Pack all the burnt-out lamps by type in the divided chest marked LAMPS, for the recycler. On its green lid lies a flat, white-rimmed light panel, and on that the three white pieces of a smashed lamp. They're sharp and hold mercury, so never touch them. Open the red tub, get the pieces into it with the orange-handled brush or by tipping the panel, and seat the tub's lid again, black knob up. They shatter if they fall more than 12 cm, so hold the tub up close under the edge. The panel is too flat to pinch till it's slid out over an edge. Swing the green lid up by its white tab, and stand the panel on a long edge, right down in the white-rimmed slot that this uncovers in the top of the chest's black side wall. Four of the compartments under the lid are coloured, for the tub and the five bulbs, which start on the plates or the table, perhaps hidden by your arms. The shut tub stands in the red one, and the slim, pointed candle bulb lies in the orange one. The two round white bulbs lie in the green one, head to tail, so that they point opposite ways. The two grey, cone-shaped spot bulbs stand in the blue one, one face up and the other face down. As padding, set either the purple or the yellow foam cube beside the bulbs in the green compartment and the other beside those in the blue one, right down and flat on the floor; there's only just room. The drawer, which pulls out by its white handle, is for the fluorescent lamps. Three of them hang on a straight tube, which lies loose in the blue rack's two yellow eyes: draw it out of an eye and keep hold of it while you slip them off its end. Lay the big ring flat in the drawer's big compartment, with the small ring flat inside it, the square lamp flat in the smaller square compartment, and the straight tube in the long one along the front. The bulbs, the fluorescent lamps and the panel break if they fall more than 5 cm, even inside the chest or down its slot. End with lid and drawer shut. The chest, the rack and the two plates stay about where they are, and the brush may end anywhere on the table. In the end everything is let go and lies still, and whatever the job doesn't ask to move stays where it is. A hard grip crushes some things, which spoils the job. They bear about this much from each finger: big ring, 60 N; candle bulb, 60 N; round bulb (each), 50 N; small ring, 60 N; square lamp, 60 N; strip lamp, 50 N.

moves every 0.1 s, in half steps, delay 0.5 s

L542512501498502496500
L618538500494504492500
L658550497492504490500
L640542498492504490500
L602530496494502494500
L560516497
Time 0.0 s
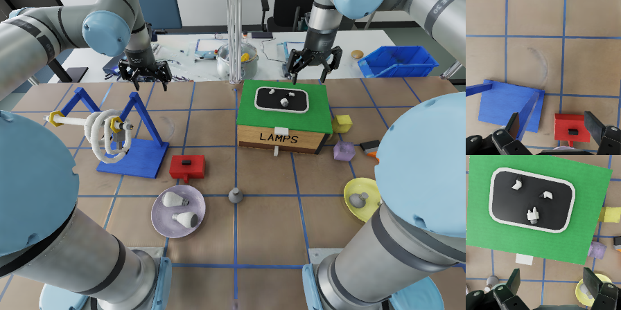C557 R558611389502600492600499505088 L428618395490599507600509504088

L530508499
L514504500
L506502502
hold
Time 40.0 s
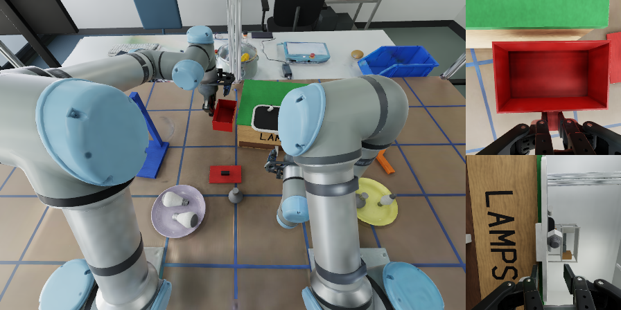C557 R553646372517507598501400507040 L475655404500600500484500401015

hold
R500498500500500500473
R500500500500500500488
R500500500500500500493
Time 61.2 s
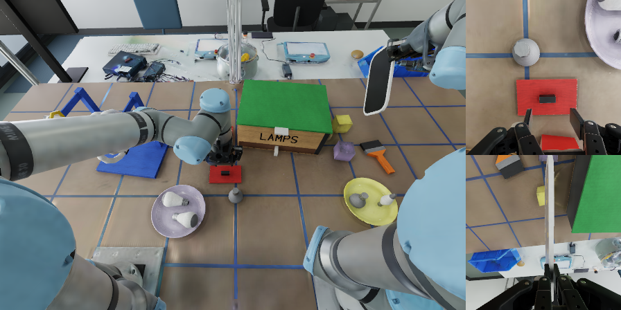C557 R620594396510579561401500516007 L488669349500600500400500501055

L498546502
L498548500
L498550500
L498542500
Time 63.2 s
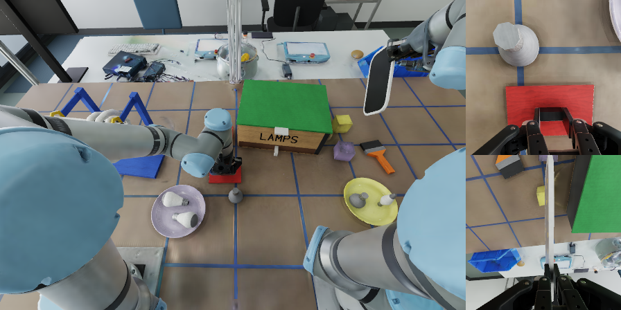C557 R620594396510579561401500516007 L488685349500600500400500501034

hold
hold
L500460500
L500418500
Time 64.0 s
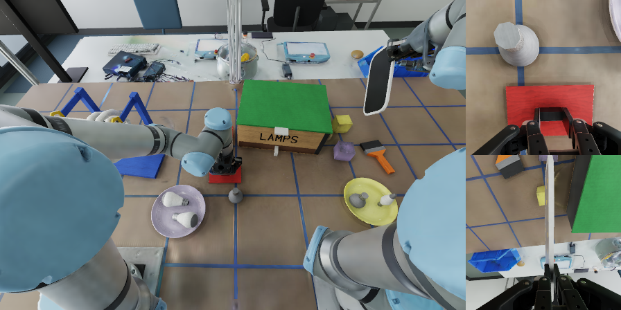C557 R620594396510579561401500516007 L488685349500600500400500501034

L450354529502450500490
L447358531502446500490
L443360533500442500490
L441360533500442500490
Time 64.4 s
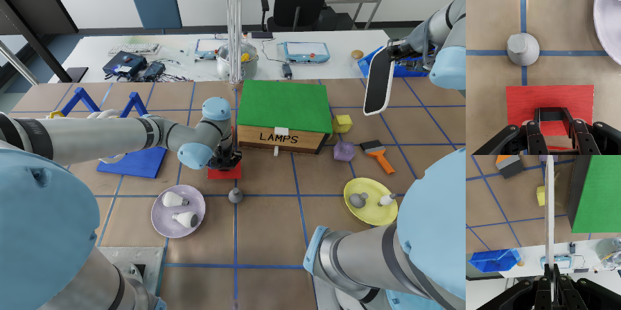C557 R620594396510579561401500516007 L487674349500600499400500499034

L441360533500442500490
L441360533500442500490
L454392525502456500490
L468426517502468500490
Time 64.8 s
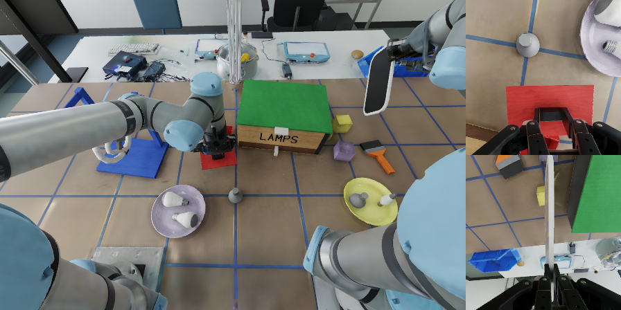C557 R620594396510579561401500516007 L482657353500600500402500480034

L482456510502482500490
L490476506502490500490
L496486504
L498492502
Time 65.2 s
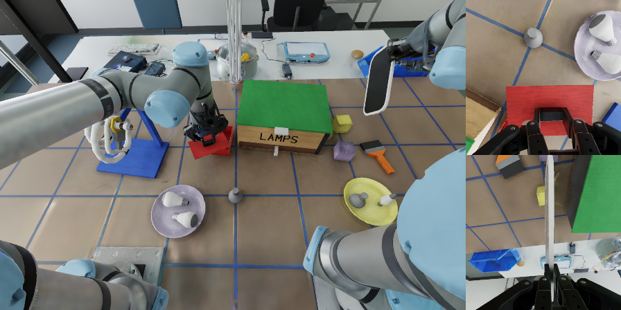C557 R620594396510579561401500516007 L476643356500600499408500460034

L498494502
hold
hold
hold
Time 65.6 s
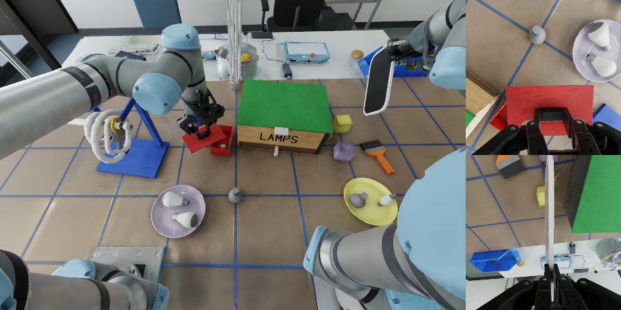C557 R620594396510579561401500516007 L472634358500600500414500449034

hold
hold
L502506504500498500490
L508516518500488500490
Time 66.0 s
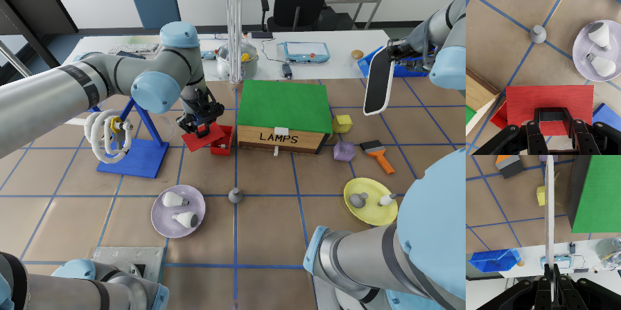C557 R620594396510579561401500516007 L472633358500600500415500448034

L515530538500474500490
L523550562498458500490
L531568583498442500490
L538588599500428500490
L542606609500418500490
L544618613500412500490
L544626611500410500490
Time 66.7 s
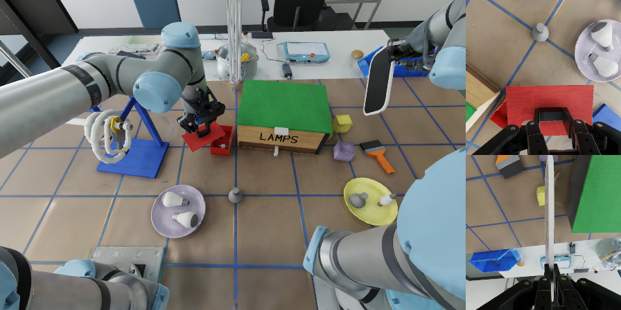C557 R620594396510579561401500516007 L472634360500600500417500444034

L544628603500414500490
L540622591500422500490
L533608575500434500490
L525584556500450500490
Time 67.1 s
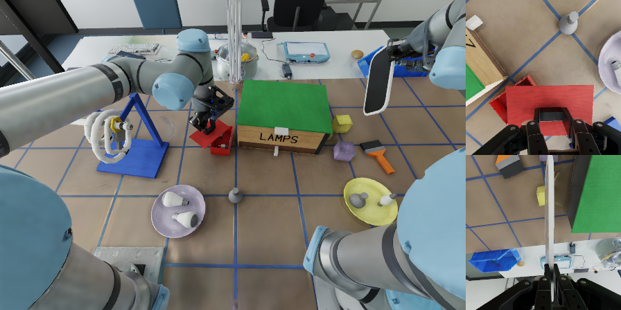C557 R620594396510579561401500516007 L476644371500600500436500423034

L517556536500466500490
L510534520500480500490
L506518510500490500490
L504510504
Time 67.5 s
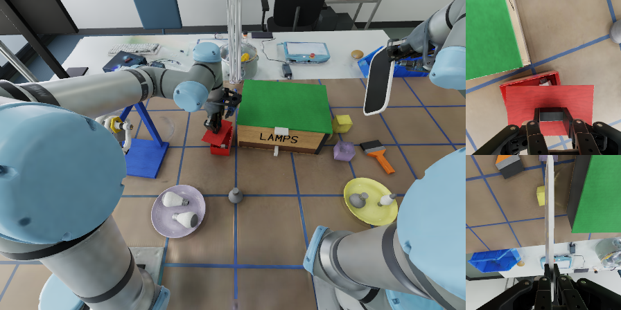C557 R620594396510579561401500516007 L481658384500600500467500406034

L502506502
L502504500
hold
hold
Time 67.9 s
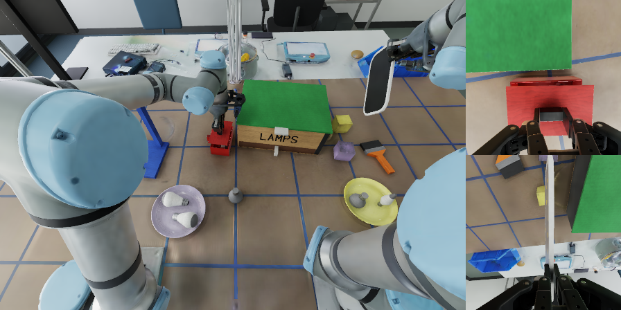C557 R620594396510579561401500516007 L484666389500600500482500402034

hold
L500502500
L500504500
L500506500
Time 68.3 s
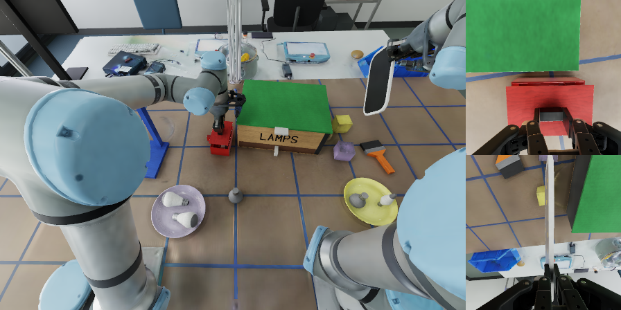C557 R620594396510579561401500516007 L484667390500600500484500401034

L500506500
L500508498
L500508498
L500510498
L500510498
L500510498
L500510498
L500510498
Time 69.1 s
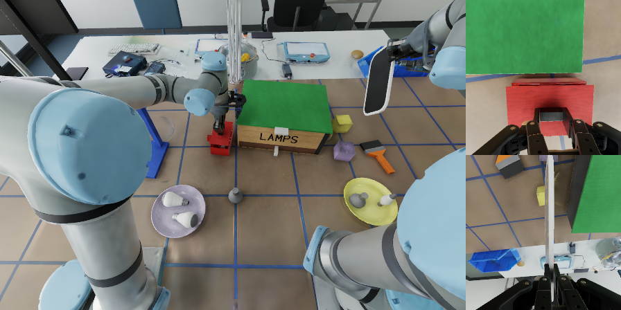C557 R620594396510579561401500516007 L484668390500600500484500401034

L500510498
L500510498
L500510498
L500510496
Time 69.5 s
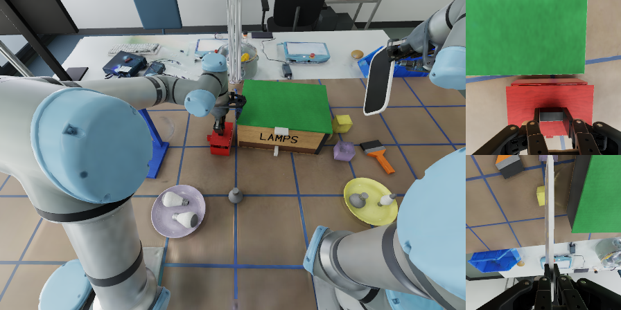C557 R620594396510579561401500516007 L484669390500600500484500401034

L498510496
L498510496
L498508498
L498508498
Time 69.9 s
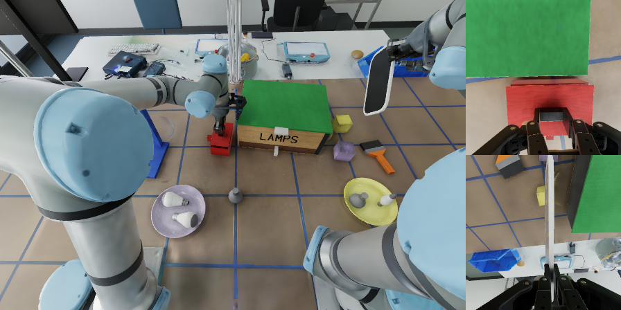C557 R620594396510579561401500516007 L484670390500600500484500401034

L498508498
L498510498
L498510498
L498510498
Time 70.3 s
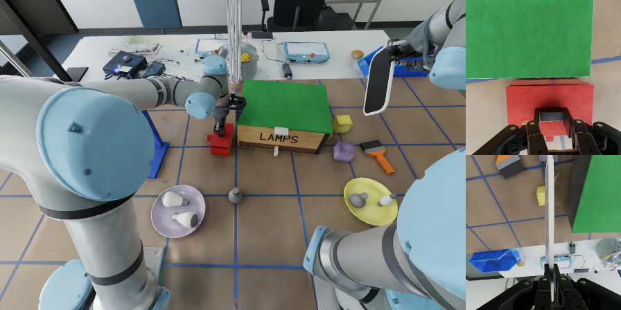C557 R620594396510579561401500516007 L484671390500600500484500401034

L498510498
L498510498
L498510498
L498508498
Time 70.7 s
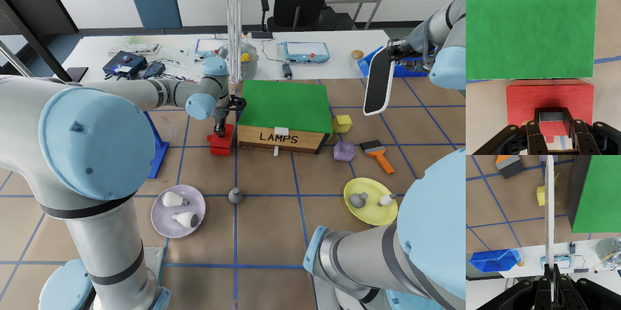C557 R620594396510579561401500516007 L484671390500600500484500401034

L498508498
L498508498
L498510498
L498508498
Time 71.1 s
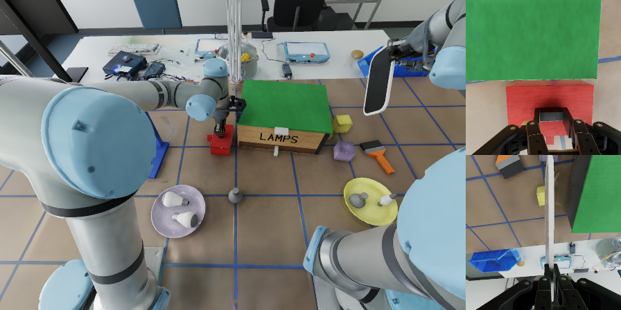C557 R620594396510579561401500516007 L484672390500600500484500401034

L498506498
L500500500
hold
L500498500
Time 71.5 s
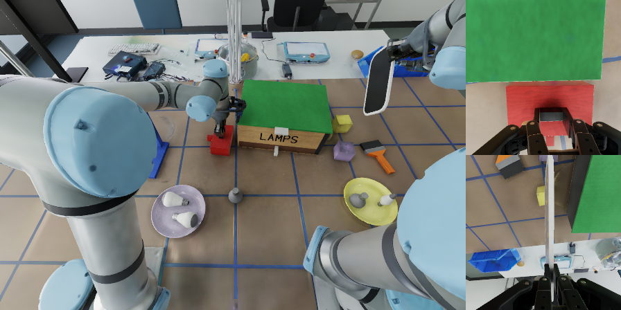C557 R620594396510579561401500516007 L484673390500600500484500401034

L500496498
L500496498
L500496498500500500522
L500496498500500500522
L498496500500500500522
L498496500500500500522
L498498500500500500521
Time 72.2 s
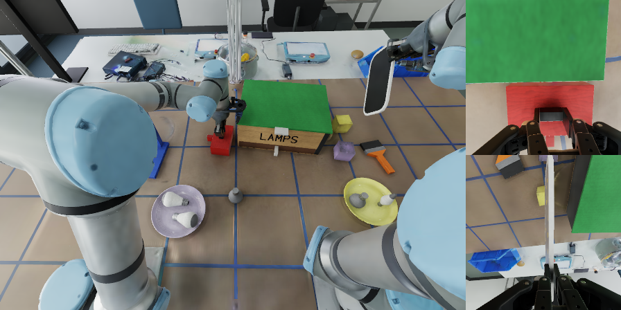C557 R620594396510579561401500516007 L484674390500600500484500401034

L500498500500500500506
hold
hold
hold
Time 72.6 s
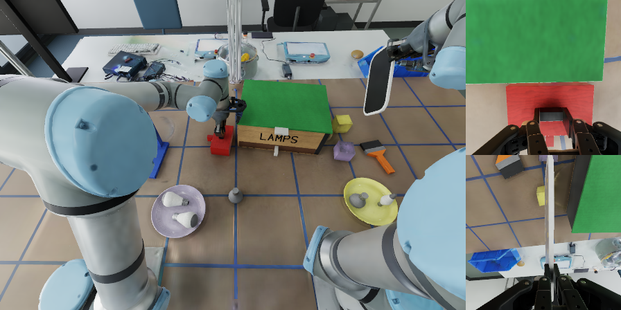C557 R620594396510579561401500516007 L484673390500600500484500401041

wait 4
L500464500
L500426500
L512396496516504496500
L524376492530508491500
L536368487544512487495
L542368483554514483495
L546368481558516483493
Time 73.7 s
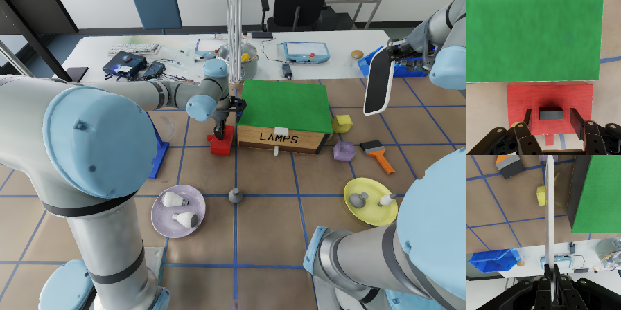C557 R620594396510579561401500516007 L484672390500600500484500401056

L548368479560516481490
L536400483546512485500
L526430488532508489500
L514460492518506496500
